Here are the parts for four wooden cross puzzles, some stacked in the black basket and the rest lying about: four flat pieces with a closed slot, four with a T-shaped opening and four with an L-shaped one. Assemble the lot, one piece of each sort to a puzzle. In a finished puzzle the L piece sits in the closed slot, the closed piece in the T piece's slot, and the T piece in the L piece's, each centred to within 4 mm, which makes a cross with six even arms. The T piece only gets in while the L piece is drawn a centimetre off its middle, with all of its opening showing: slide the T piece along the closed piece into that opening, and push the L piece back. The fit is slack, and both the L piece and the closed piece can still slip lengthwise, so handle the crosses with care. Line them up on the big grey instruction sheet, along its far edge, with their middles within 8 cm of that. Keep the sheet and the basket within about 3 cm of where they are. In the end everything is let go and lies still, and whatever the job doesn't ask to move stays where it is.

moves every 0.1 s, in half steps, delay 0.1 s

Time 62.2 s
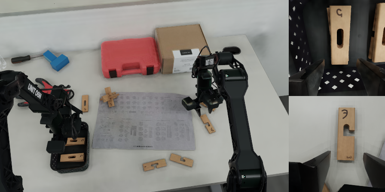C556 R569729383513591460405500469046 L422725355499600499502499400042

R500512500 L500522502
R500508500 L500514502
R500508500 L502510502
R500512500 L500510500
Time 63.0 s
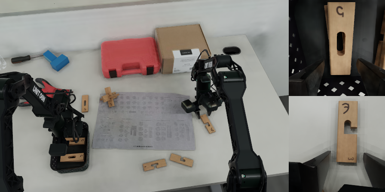C556 R569734383513591460405500468046 L423731355499600499502499400042

R500504500500500500460 L500504500500502500460
R500500500500500500460 L502500502500502500460
R500500500500500500466 L500500502500500500470
R500500500500500500473 L500500502500500500473
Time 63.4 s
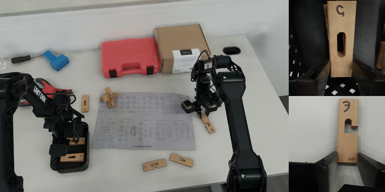C556 R569735383513591460405500468028 L423732355499600499501499400028

R500500500500500500473 L500500500500500500473
R500500500500500500473 L502500500500500500473
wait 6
R498476500 L500494500
R498452498502498500490 L500486500
R484442494509486509490 L500476500
R471444487515474516490 L500470502
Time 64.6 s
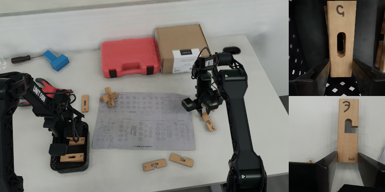C556 R568729383513591461406500467029 L423730355499600499501499400028

R465460486518468518490 L500464500
R463476490522468518490 L500458500
R479490490508434523490 L500452500
R494496497495400526490 L500448500
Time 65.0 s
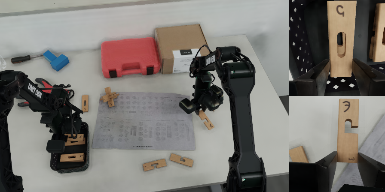C556 R561722381508596475417493445029 L423722355499600499501499400028

R502498500491384527490 L510448501499496494490
R500498500491384527490 L520450504495492489490
R500500498489386527490 L528460505493490487490
R500500500489386527490 L530466505493490487490
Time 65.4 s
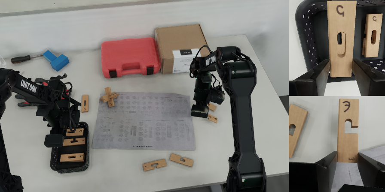C556 R561721380508597476482477404029 L425713356503600497504497400028

R500500500491384527490 L530472505491490487490
R500500500491384527490 L532474505491488489490
R486496495504418522490 L532478505491488489490
R471490489514450520490 L530480503489488487490
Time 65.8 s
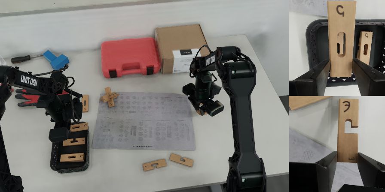C556 R562721380508597475552475418029 L431708357511599493510491401028

R465488488520468516490 L530482505489488487490
R465486488521468514490 L530482505489488489490
R467486489521466512490 L530482505489488491490
R465488486521466514490 L530482505489488489490
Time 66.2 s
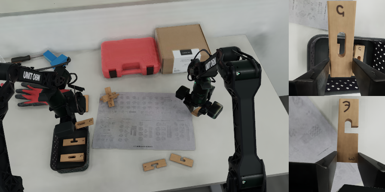C556 R555718377502599489578492438029 L437704358521597486518482403028

R465488488521466514490 L529482507489488489490
R465488486521466512490 L530484505489488489490
R467486489523466510490 L532482505489488491490
R465486488523466510490 L530484505487488491490
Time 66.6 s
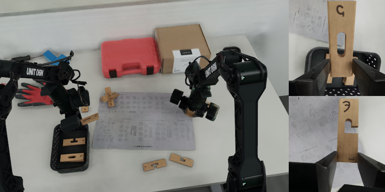C556 R549716375493600504590508458029 L444700359529594481524474407028

R465488486521464510490 L529484507487488491490
R467488487521466508490 L528482505487488491490
R467488487523466508490 L528482505489490493490
R467488487523466508490 L528482505487490493490
